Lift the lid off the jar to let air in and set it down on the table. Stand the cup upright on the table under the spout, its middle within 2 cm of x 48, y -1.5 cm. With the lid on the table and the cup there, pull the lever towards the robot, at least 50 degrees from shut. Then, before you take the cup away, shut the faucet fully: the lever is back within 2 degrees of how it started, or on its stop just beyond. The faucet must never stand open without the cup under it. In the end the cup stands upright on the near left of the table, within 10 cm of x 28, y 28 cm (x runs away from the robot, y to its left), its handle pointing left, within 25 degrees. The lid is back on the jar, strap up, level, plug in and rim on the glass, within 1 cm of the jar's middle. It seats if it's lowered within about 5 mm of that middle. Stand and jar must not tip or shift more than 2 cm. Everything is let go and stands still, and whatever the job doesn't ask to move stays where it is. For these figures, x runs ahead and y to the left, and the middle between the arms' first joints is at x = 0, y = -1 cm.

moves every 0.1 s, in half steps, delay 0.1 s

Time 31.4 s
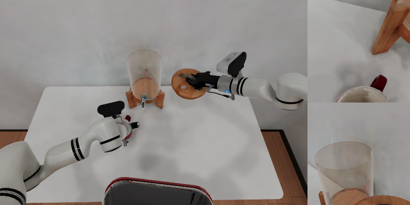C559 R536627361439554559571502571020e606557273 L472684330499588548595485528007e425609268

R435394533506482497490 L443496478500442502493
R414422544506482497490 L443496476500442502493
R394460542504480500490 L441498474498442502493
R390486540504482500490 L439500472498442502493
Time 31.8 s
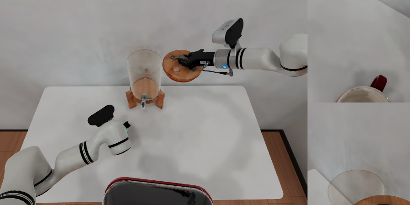C559 R524612367434553553563501577020e597548278 L462683326482588545578485561007e429613267

R392506542502484500490 L439500472500442502493
R392506540502484500490e420552559 L436500471498442502493
R396506540502484500490e415558552 L434500469498442502493e511492511
R401512537502484500490 L434498467498442504493e505488513
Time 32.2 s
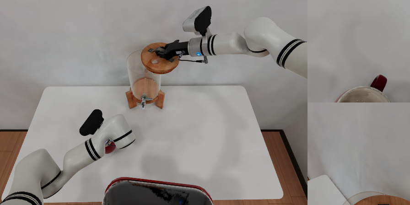C559 R503612376429553546554500584020e582554290 L450684321466588533545485588007e434614266

R424510526500490500490 L430498467498442504493
R441504514500492500490 L428498466498442502493
R471500507 L430500463498442502493
R489498505 L429502461498440502493
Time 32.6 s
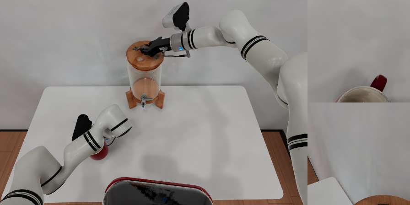C559 R490614380426553541548500588020e567563296 L437684314455588515505486599007e435613268

R498498502 L434506467498448504493
R500496504e506508499 L442510470498454504493e485486512
R500496504 L464520482498472502493e489488509
R502500504 L477526492498488500493
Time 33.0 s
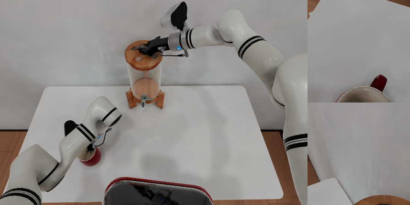C559 R489614380425553540548500588020e566564296 L426686308452588498471486595007e434611269

R502498504 L490516497
R498494502 L493504495
R498496502 L497500494
L497500494
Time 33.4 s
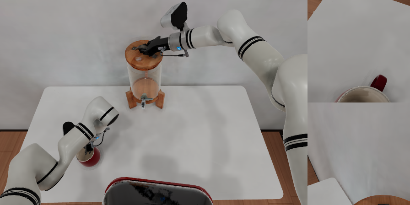C559 R490614381426553541548500588020e566564296 L424689308452588497468486594007e433611269

L497500494
L497500494
L497500494
L498500496
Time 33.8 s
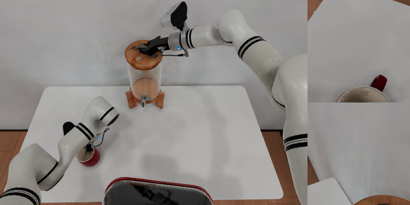C559 R490614381426553541548500588020e566564296 L424689308452588496468486594007e433611269

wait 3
R502506500
R502512500
R500514500
R498514500
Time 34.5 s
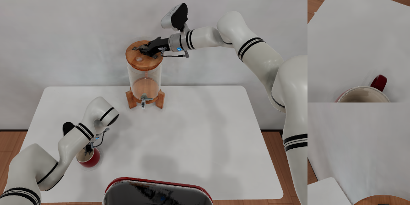C559 R490615381426553541548500588020e566565296 L424689308452588496467487594007e433611269

R498514500
R500514498
R500512498
R498512498
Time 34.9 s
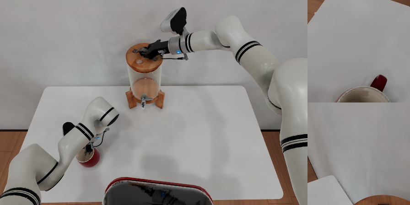C559 R490618381426553541548500588020e565567296 L424689308452588496467487594007e433611269

R498510498
R498510498
R498510498
R498508500
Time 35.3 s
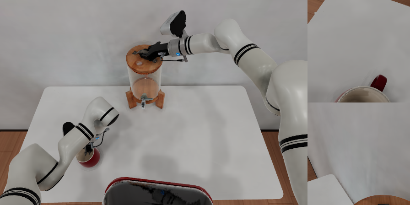C559 R490620381426553541548500588020e565568296 L424689308452588496467487594007e433611269

R498508500
R498506498
R498504496
hold
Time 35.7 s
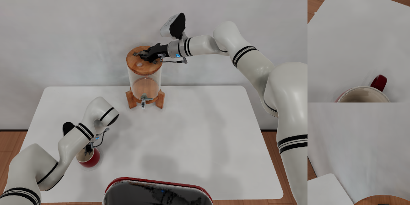C559 R490622381426553541548500588020e565569296 L424689308452588496467487594007e433611269

hold
hold
hold
R500500498500500500520 L500500500500500500526
R500500500500500500520 L500500500500500500526
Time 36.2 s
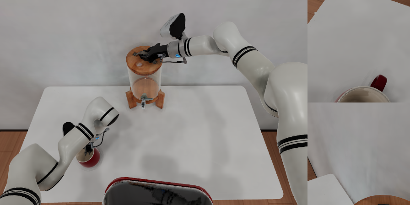C559 R490622381426553541548500588020e565569296 L424689308452588496467487594009e433611269

R502500502500500500517 L500502502500500500520
L500502502500500500505
R496504496
R498502498
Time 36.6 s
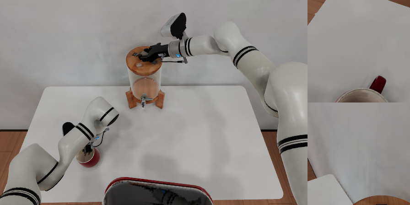C559 R490622381426553541549500587038e565569296 L423689307452587496467487593031e433611269

hold
R519486490 L516474502
R538474480 L530450503
R579472471 L564438515
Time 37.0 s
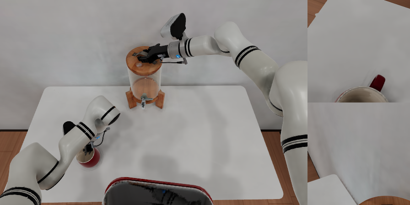C559 R491619378425552540547501588038e572567294 L427684308452587496467487594032e436609271

R602480461 L585438523
R608492456 L581454521
R604498458 L560470516
R579504469 L529486507e520472518
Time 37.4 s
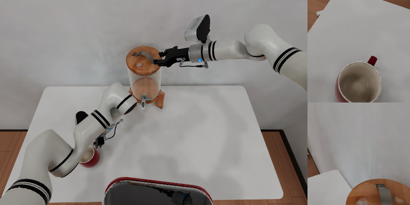C559 R507617370425552540547500588038e588561289 L439675311452587496467486594032e444604276

R556502480 L512496503e501480512
R527500489 L496498502
R512500499 L496498502
R502502500
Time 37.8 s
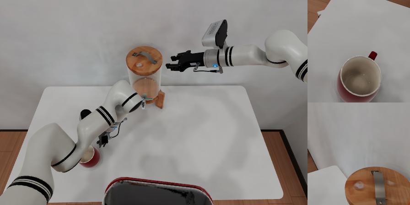C559 R516617366426553541548500588038e596559284 L442674312452588496468487594032e446600278

R502500500
hold
hold
hold
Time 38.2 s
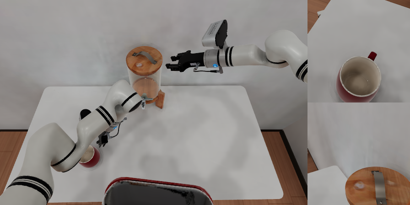C559 R516617366426553541548500588038e596559284 L442674312452588496467486594032e446600278

hold
hold
hold
hold
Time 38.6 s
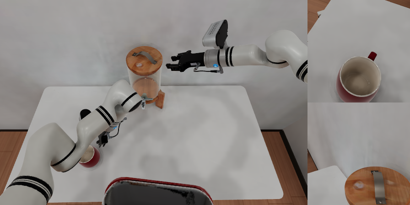C559 R517617366426553541548500588038e596559284 L442674312452588496467487594032e446600278

hold
hold
hold
hold
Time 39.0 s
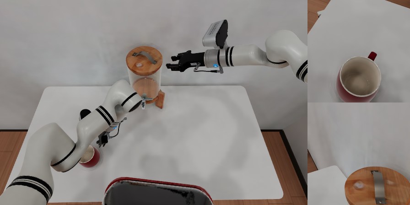C559 R517617366426553541548500588038e596559284 L442674312452588496467486594032e446600278

done
